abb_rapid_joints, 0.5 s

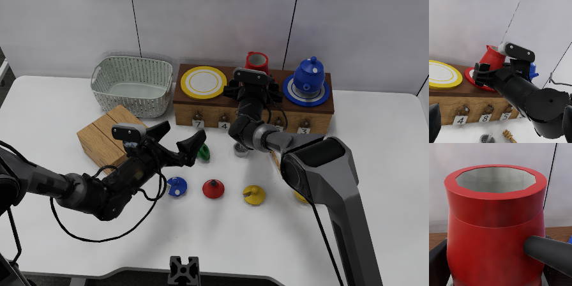R joints 32 137 -92 55 -45 -41, 588 -93 138, 98 -7 -17, -7 -100 1, 70. L joints -36 95 -28 -7 -60 -18, 337 57 213, 83 -55 -6, -49 -78 39, 99. Camera -205 -59 891, 61 5 -79, 9 -100 0
T_ROB_R: MoveAbsJ [32.1,136.7,-91.8,55.2,-44.8,-41.2], vmax, fine, tool0;
T_ROB_R: g_MoveTo 69.9;
T_ROB_L: MoveAbsJ [-36.1,95.2,-28.1,-7.3,-60.4,-18.3], vmax, fine, tool0;
T_ROB_L: g_MoveTo 99.1;

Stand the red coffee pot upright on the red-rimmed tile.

T_ROB_R: MoveAbsJ [31.5,138.6,-92.9,54.0,-44.6,-40.3], vmax, fine, tool0;
T_ROB_R: g_MoveTo 28.7;
T_ROB_L: g_MoveTo 100.0;
